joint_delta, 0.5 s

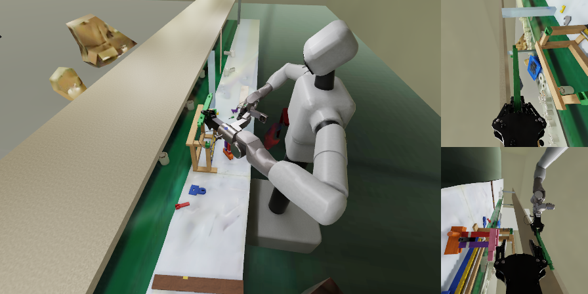R joints 28 69 -67 -104 -56 -28 -42, 338 -76 211, 25 96 10, -9 -8 99, 63. L joints -111 73 123 -124 4 6 10, 482 98 383, 72 -69 -7, -2 7 -100, 17. Camera 303 798 906, 10 -70 -71, -99 -15 0

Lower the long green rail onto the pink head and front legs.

R418427445541745475513501 L682351518530518661700483
